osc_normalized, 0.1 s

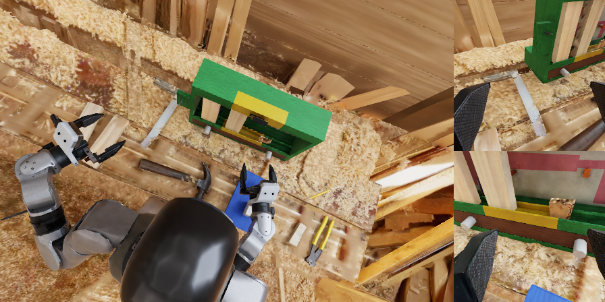R 287 -91 122, 87 45 -19, 45 -89 -5, 72. L 165 277 215, 90 -36 -24, -36 -93 6, 82. Camera 71 32 857, 28 -3 -96, 46 -87 16

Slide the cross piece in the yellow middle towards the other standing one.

[0.015, 0.039, -0.011, 0.013, 0.006, 0.004, -0.71, 0.000, 0.000, 0.000, 0.000, 0.000, 0.000, -1.00]
